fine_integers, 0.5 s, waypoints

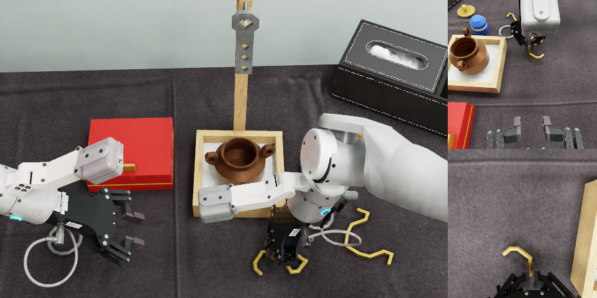R 445 -58 28, -4 25 -97, 99 11 -1, 5. L 436 141 111, 7 -71 -70, -100 -9 0, 32. Camera 89 13 838, 56 0 -83, 1 -100 0
44522,-5809,2800,-19581,-21834,-2408,547,43598,14138,11110,18473,-16862,7723,3176

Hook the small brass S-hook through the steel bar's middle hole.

42709,-3913,2498,-11334,-26717,-1356,0,43599,14138,11111,18471,-16856,7726,3245
